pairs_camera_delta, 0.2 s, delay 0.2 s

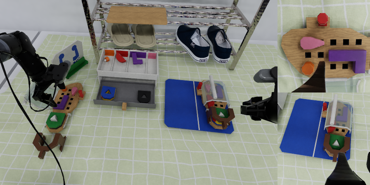R 301 33 470, -4 -2 100, 100 -2 4, 31. L -296 10 654, 19 64 74, -10 76 -64, 77. Camera 579, 2 -64 -77

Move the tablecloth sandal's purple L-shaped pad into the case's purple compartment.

R: position x=+0 y=+0 z=+0 grip=+1 | L: position x=+6 y=+16 z=+19 rotation rx=-0.5 ry=+0.4 rz=-1.0 grip=+1
